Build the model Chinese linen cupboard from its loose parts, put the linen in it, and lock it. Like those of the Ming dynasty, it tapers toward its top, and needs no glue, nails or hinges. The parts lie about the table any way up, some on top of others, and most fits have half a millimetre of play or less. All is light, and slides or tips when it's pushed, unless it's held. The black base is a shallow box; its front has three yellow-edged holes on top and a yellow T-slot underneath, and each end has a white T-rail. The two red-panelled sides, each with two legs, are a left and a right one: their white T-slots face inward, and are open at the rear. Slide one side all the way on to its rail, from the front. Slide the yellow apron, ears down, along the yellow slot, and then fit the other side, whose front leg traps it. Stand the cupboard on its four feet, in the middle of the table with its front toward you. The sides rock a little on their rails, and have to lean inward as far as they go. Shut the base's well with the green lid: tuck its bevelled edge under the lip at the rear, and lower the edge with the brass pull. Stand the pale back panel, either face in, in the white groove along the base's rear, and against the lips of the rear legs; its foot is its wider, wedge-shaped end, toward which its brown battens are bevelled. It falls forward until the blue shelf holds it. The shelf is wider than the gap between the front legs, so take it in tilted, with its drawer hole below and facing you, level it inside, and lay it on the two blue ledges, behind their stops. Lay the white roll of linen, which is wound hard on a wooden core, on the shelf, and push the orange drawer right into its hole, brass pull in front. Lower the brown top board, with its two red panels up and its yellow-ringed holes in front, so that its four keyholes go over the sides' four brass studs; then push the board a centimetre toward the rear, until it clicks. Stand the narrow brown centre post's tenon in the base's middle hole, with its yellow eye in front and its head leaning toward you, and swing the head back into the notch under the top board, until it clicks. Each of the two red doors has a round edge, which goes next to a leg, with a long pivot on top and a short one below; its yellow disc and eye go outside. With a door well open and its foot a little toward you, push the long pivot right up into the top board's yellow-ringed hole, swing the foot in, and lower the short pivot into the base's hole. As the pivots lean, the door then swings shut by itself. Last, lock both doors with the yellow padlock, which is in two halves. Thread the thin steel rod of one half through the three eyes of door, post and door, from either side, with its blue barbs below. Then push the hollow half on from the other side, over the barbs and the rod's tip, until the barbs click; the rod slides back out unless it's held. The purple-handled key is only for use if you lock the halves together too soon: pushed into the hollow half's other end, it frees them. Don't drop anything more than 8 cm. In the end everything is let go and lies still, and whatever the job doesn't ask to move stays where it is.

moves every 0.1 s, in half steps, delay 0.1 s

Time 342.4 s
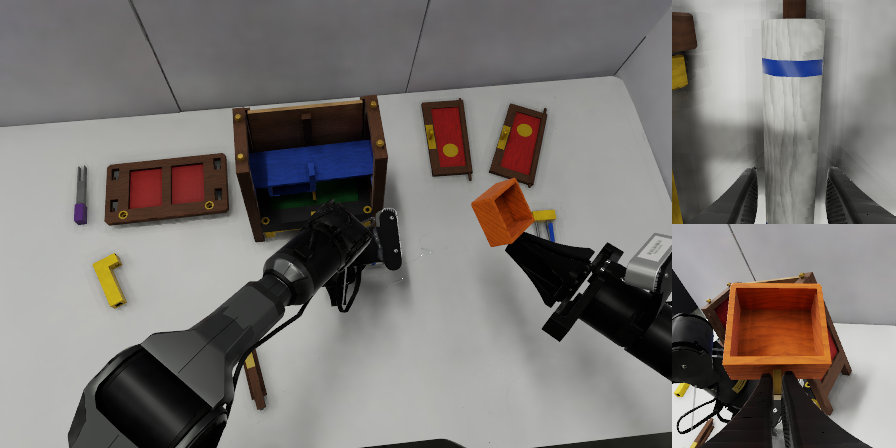C568 R546622294427517566567540563004 L498686309498598518510518402035

hold
L498500500498500500465
L498502500498500500465
L498502500498500500476
L498500500498502500476
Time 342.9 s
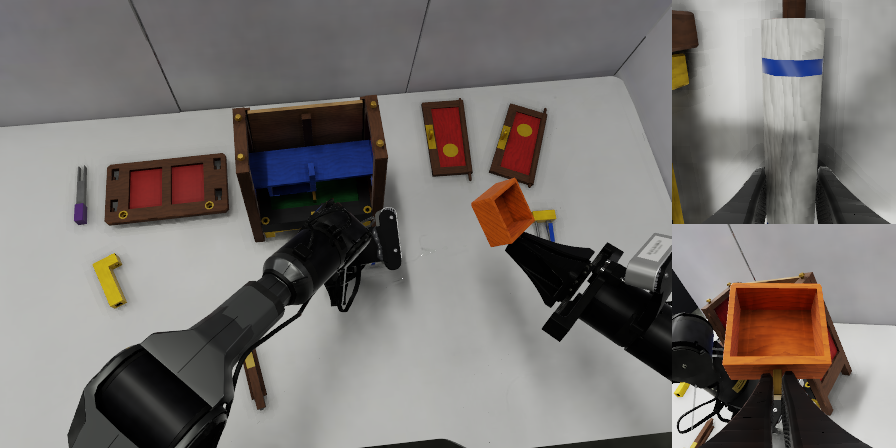C568 R546622294427517566567540563004 L498686309498598518510518402025

L498500500498502500476
L500476500
L502450500500502498490
L501428494502502500490
L503414488504504502490
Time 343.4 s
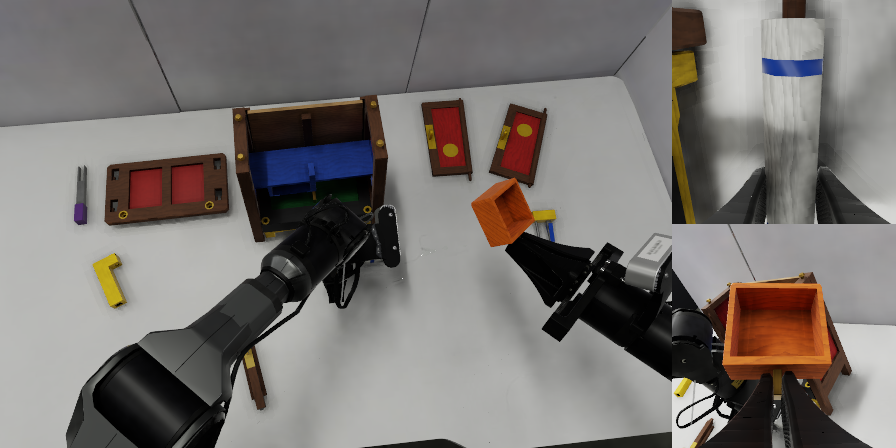C568 R546622294427517566567540563004 L498685310498598518509518402025

L503392486514508503490
L504378482520514506490
L499364490528516504490
L490360497532514505490
